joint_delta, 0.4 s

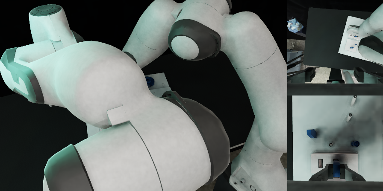R joints 41 37 -8 -117 11 154 85, 494 62 37, 0 -1 -100, -27 -96 1, 12. L joints 1 -39 -1 -158 0 120 45, 332 249 330, 2 1 -100, 0 -100 -1, 78. Camera -301 328 961, 61 -32 -72, -46 -89 0

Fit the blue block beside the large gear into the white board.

R498507501505501501498488
